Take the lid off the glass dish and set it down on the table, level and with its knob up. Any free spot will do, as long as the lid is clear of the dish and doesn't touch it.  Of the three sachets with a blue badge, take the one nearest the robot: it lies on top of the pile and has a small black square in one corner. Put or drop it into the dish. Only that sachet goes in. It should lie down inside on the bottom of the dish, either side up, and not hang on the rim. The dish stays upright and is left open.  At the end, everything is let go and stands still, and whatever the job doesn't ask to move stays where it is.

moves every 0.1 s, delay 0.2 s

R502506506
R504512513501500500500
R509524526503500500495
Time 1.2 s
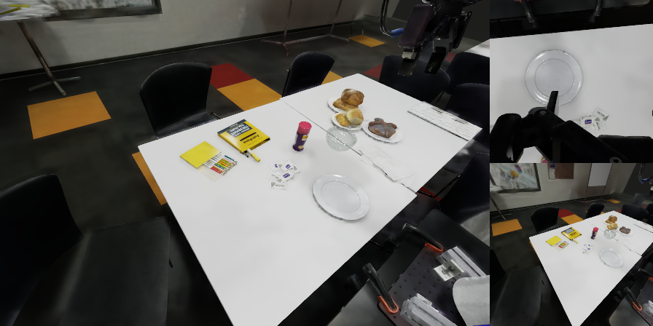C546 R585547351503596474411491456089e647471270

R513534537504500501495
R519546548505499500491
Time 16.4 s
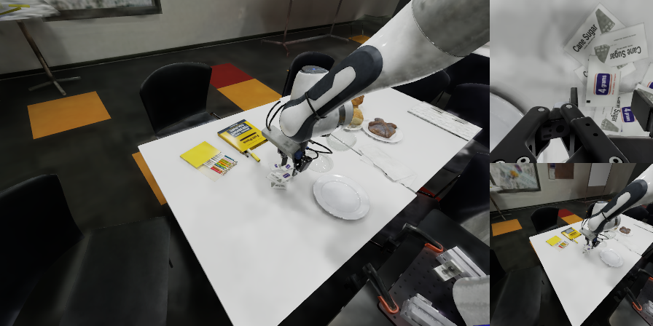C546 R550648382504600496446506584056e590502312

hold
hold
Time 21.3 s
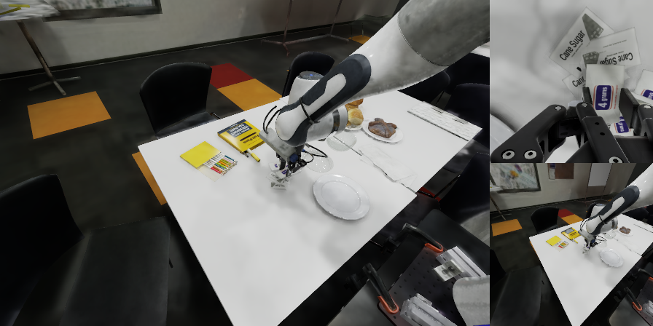C546 R547650384501600497448503586033e589504313

R573459492498499498490
R582469490497498498490
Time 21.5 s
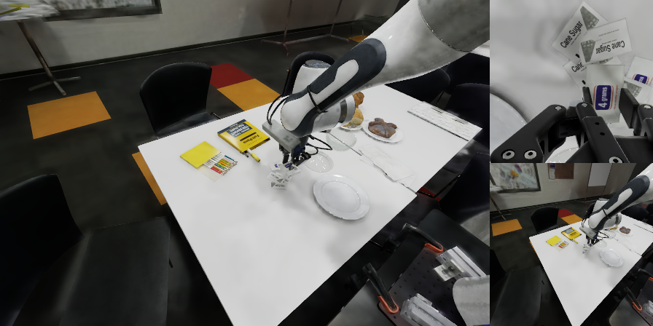C546 R550643385501600498449503586033e593499311

R584475490497497499490
R582478495498497499490
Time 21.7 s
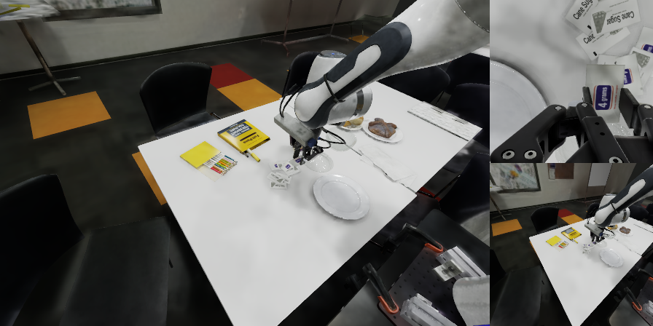C546 R560638386502600498450503587033e597494310

R580479500499496500490
R574481511500496501490
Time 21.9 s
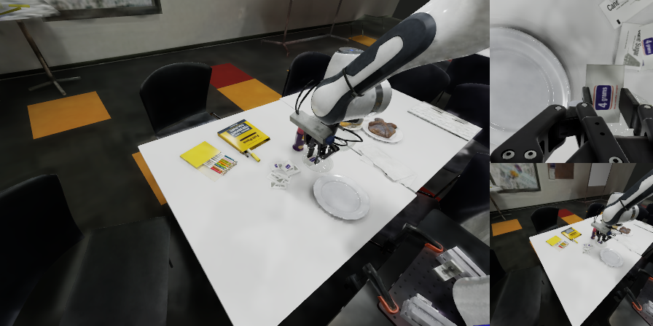C546 R572636385503600496450505587033e603490309

R570484520500496501490
R560490536501496501490
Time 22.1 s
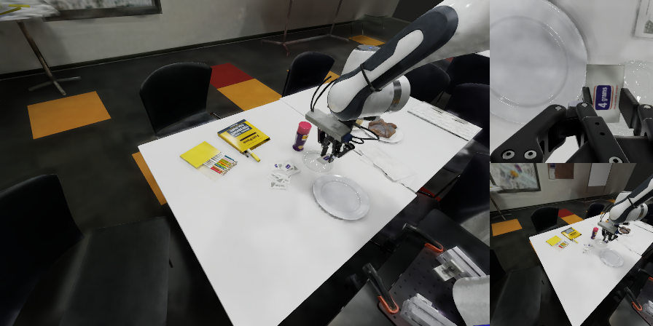C546 R583634386503600496451506587033e607487309

R552495548502496501490
R538501559502496501490
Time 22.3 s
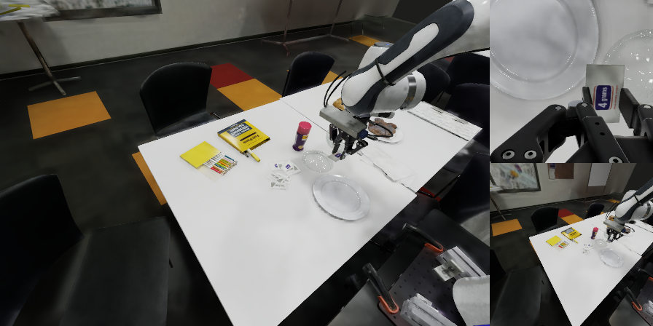C546 R594632390503600496450505587033e611486310

R527506569502497501490
R518513572501497501490
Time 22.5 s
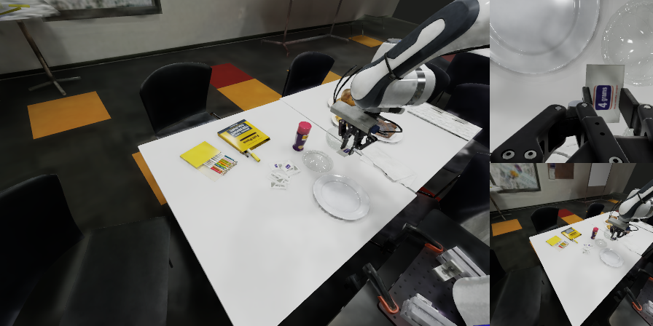C546 R602631396502600497450503587033e614486313

R513517573499497501490
R509518566498497500490
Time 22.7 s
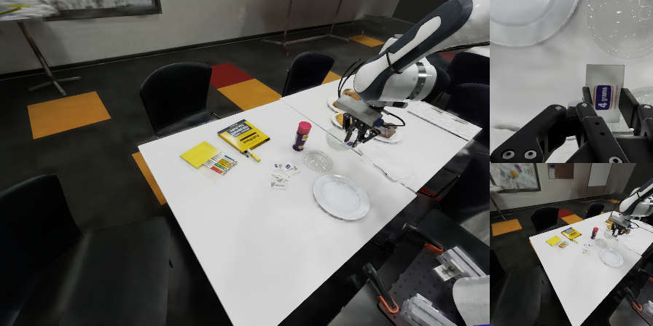C546 R607631406501600500450500587033e614489317

R508516559498497500490
R504513545498497501490
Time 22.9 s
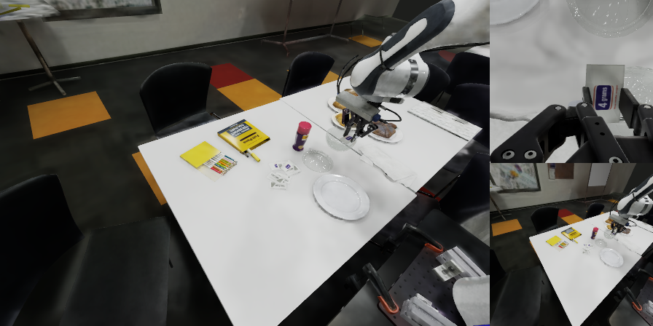C546 R609632415501600501450499587033e614493323

R502509533498497501490
R500505520497497501490
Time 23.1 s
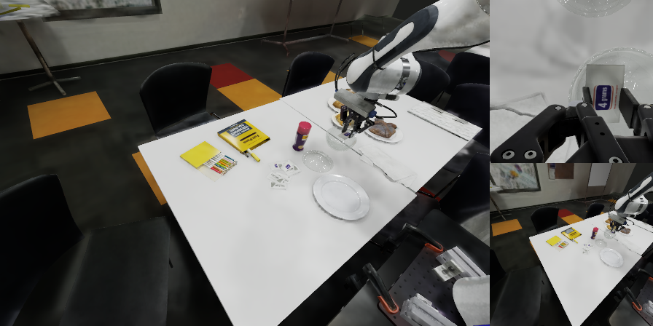C546 R611634423501600502450499587033e613498328

R499502511497497501490
R498500505497497501490
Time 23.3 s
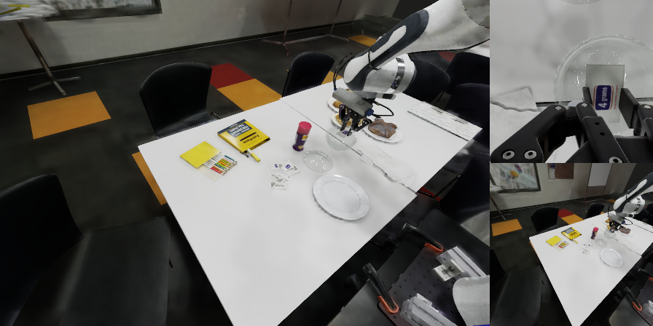C546 R612636428501600502450499587033e613502331

R498499502497497501490
R498499501497497501490
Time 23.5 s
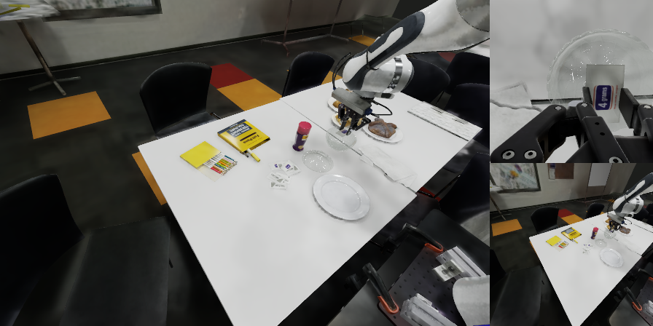C546 R612637430501600502450499587033e612503332

R499498501497497501490
R500499501498498501490
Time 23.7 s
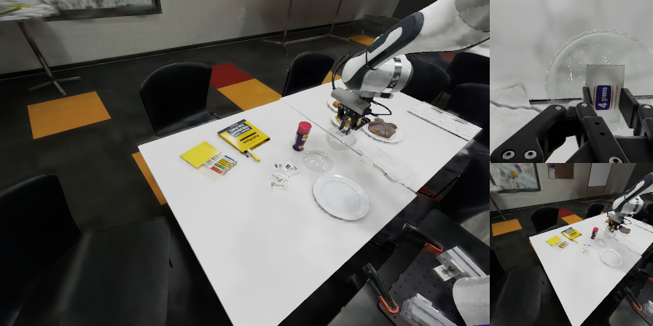C546 R611637430501600502450499586033e612503332

hold
hold
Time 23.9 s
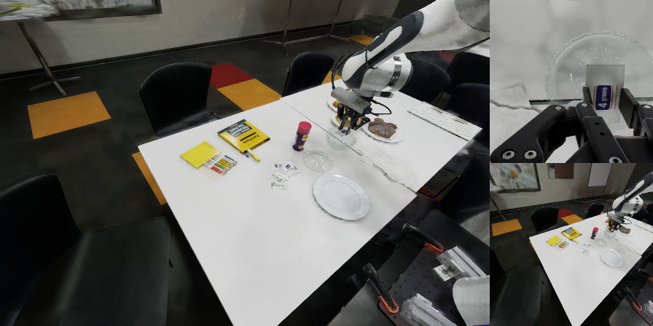C546 R611636430501600500448500586033e613504333

hold
hold
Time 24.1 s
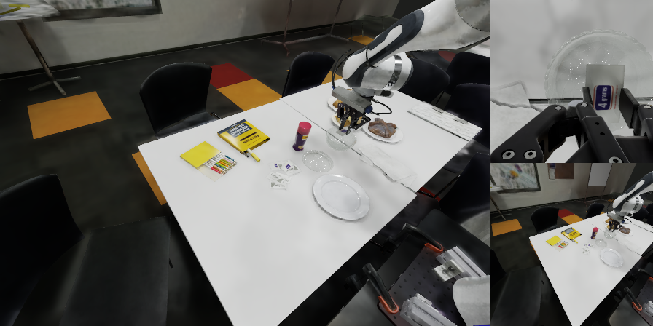C546 R611636430500600500448500585033e613504333

hold
hold
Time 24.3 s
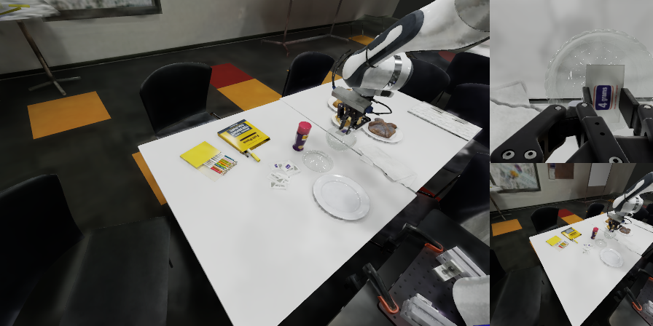C546 R611636430500600500448500585033e613504333

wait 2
R500507500
R500516499
R500528500
R501537501
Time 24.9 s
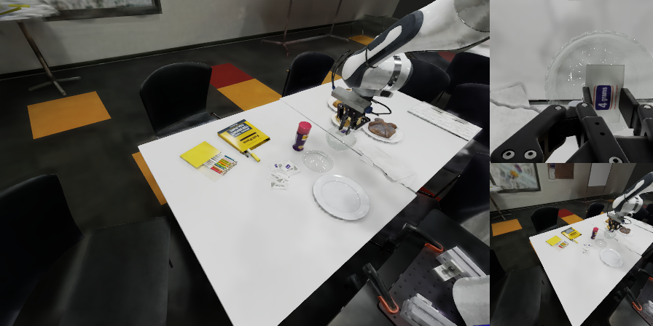C546 R611637430500600499448501585033e613504333

R502535504
R502531506
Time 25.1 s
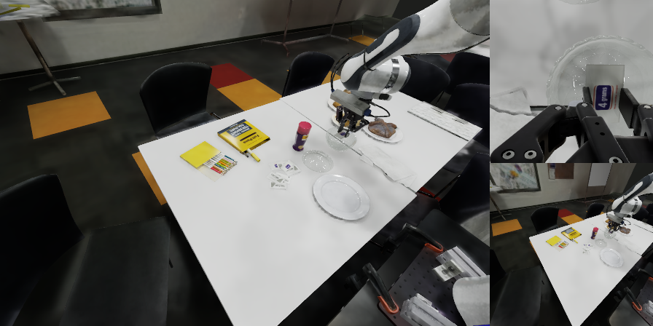C546 R611640429500600498448502585033e612506334

R501519507503499499490
R500509508503499500490
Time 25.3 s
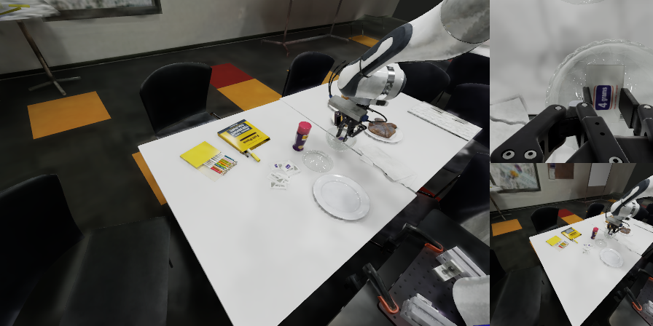C546 R611646428500600497448502585033e612509336

R500502507503499500514
R500500507503500500513
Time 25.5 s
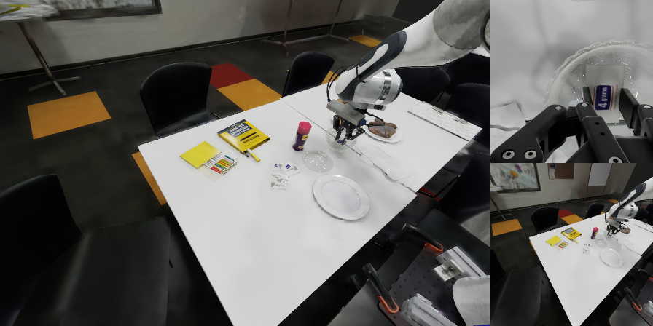C546 R611649428500600497448502585033e611511337

R501499506503500500513
R501500505503500500507
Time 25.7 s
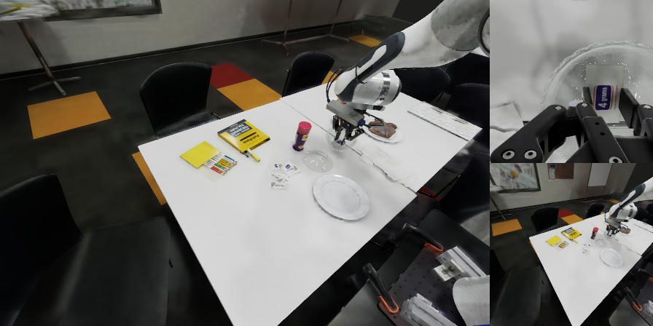C546 R611649429500600497448502585036e611511338

R501501503
hold
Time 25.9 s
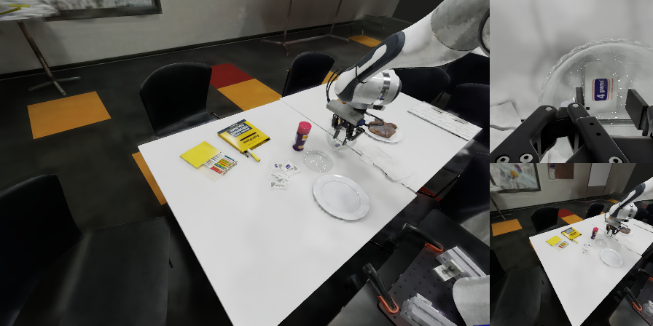C546 R611649429500600498448501585046e611511338

hold
R501501498
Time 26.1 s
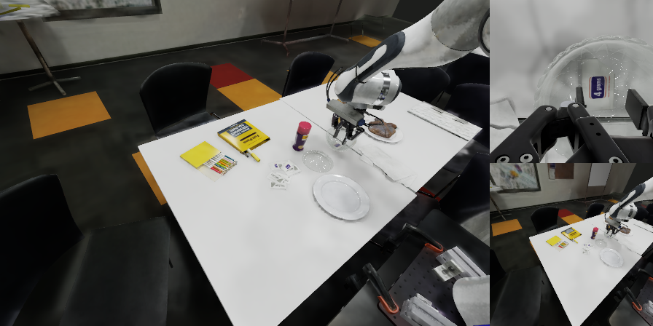C546 R611649430500600500448500585046e611511338

R501500497
R500500497
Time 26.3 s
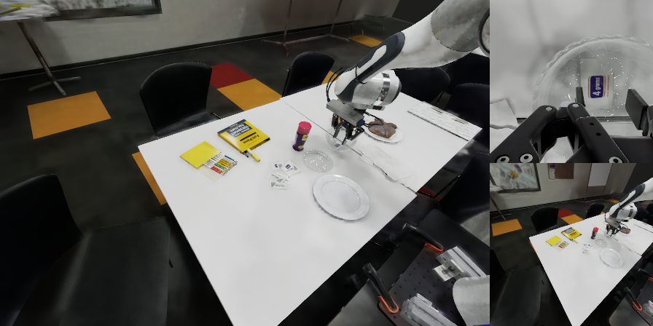C546 R611649431500600500448500585046e611512338

R500499498
R500491498
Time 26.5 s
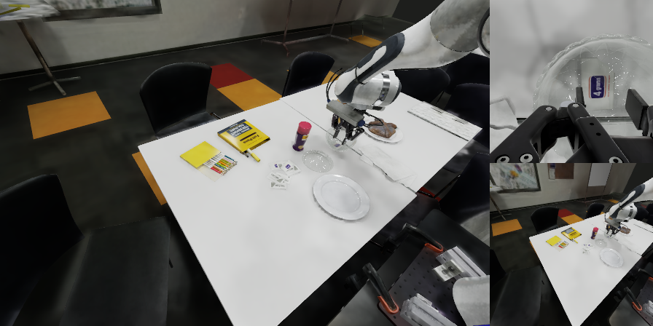C546 R611650430500600500448500585046e611512338

R500484499
R500469499
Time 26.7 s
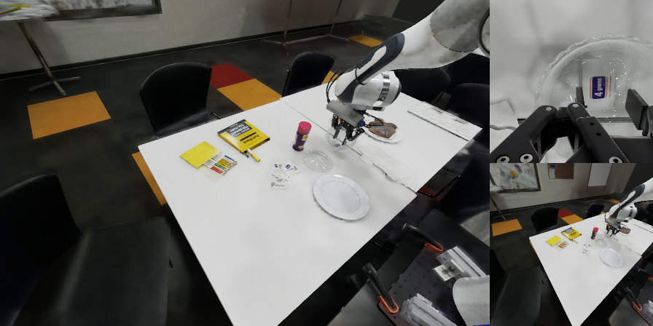C546 R611650430500600500448500585046e611512338

R500456498
R501442495499500499510
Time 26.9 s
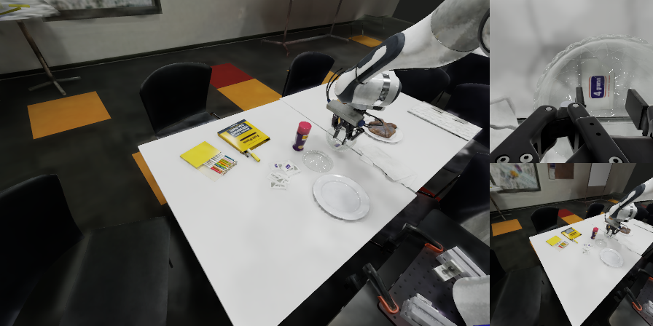C546 R611649431500600501448499585046e612511338

R502433491497500499510
R502435488497500498519
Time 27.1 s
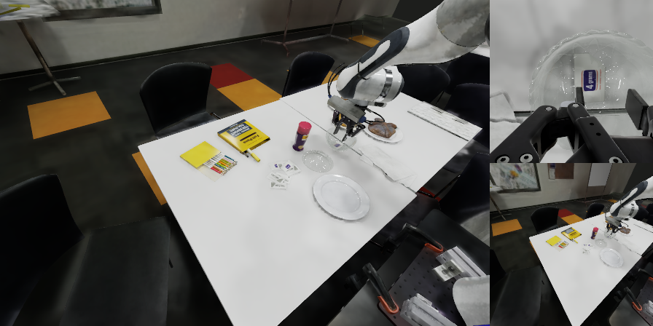C546 R611644432499600503448497585046e612509336

R503440487496501498510
R504455486496501498513
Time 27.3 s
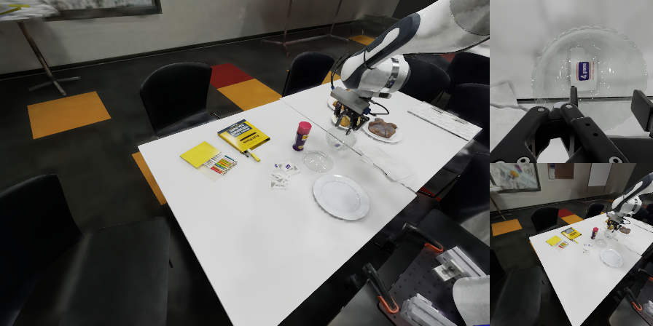C546 R610635433498600503447497585056e613504333

R504468487497502497500
R505481488497502497500
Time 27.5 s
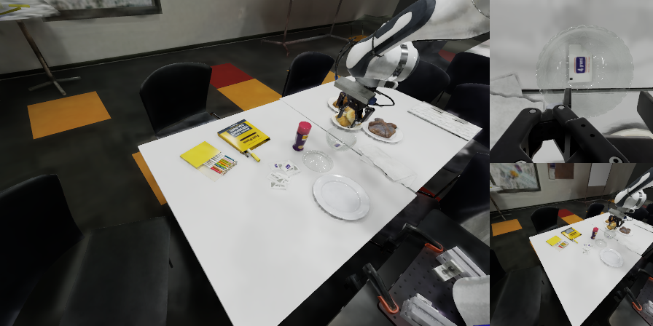C546 R610627433498600503446496584066e615500330

R505490488497502496500
R504494489497502496500
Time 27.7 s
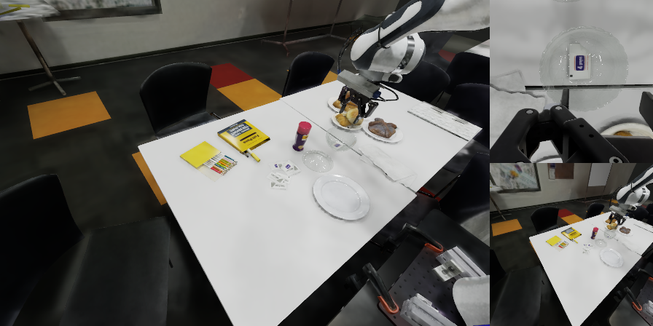C546 R610623433497600503446496584070e616498329

R505495490497502496500
R504494491497502497500
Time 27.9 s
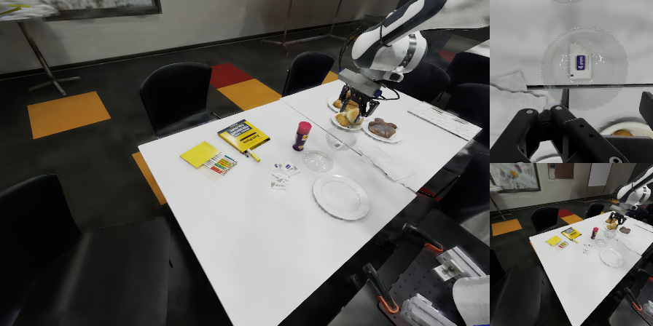C546 R610622432497600503446496584070e616497328

R505493492497502497500
R503493493498501497500
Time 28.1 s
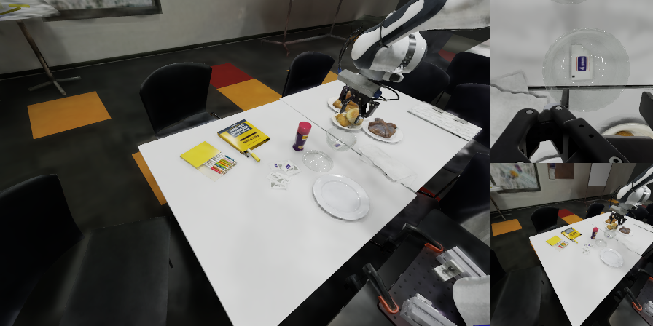C546 R610622432497600502446497584070e616497328

R502494496
R500497497
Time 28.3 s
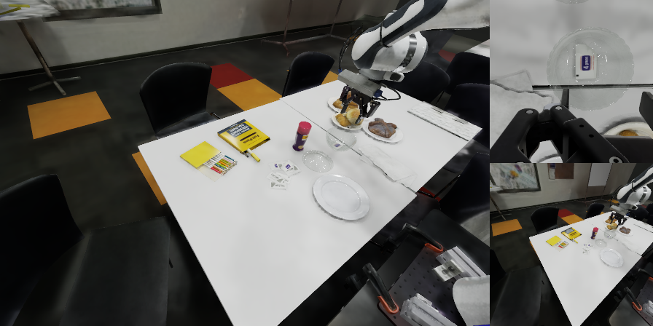C546 R611622431499600501447499585070e615497328

hold
hold
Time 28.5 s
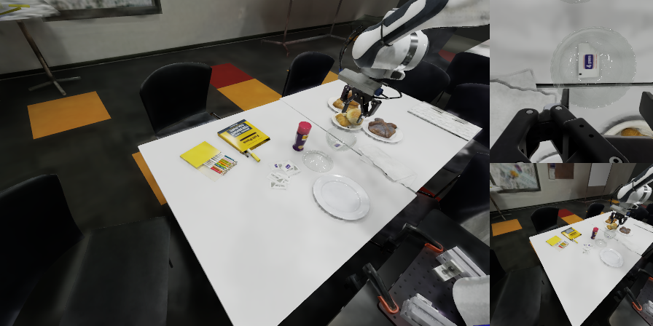C546 R611620430500600500447500585070e615496327

hold
hold
